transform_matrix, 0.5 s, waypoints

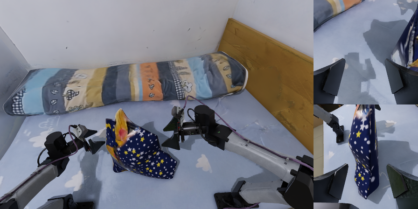R 233 -58 254, 11 97 -24, 96 -16 -23, 87. L 312 298 142, 66 -72 -19, -74 -67 -2, 87. Camera -80 -4 812, 68 -4 -73, -5 -100 0
right matrix: 0.257 0.960 0.108 0.233 0.203 -0.163 0.965 -0.058 0.945 -0.226 -0.237 0.254; gripper: 0.087
left matrix: 0.112 -0.740 0.663 0.312 -0.160 -0.672 -0.723 0.298 0.981 -0.025 -0.193 0.142; gripper: 0.087

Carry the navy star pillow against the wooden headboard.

right matrix: 0.252 0.961 0.111 0.237 0.198 -0.163 0.967 0.012 0.947 -0.222 -0.232 0.254
left matrix: 0.117 -0.744 0.658 0.312 -0.161 -0.668 -0.727 0.298 0.980 -0.021 -0.198 0.142
